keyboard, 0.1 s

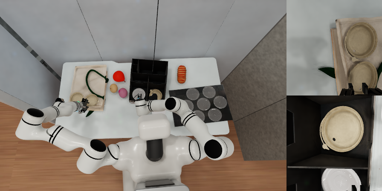R -47 1247 422, -9 90 42, -6 41 -91, 12. L -383 1158 355, 6 94 34, 15 -34 93, 23. Camera 1278, -1 94 34, 100 1 0

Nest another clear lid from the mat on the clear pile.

L> x1
